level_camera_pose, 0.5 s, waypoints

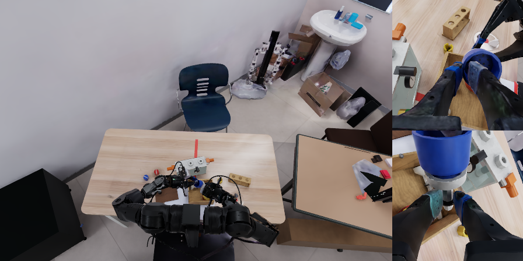R 57 1165 392, -54 59 60, 38 -46 80, 12. L 8 1127 407, 90 39 20, 25 -8 -96, 6. Camera 1321, 0 84 54, 100 -1 0
R514791348446559560538454580012 L502782352590539520525492404006

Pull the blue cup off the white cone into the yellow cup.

R540796348437563546551489586000 L508790349564575518530497405000
